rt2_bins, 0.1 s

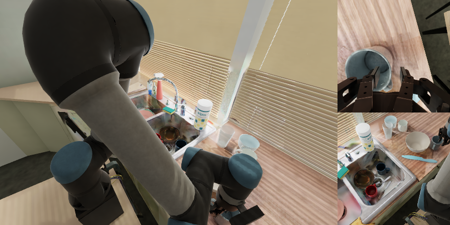R 350 -382 286, 4 -4 -100, -94 35 -5, 37. Camera 63 -386 874, 53 60 -59, 77 -64 4

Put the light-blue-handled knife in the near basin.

0 122 141 138 128 128 115 103
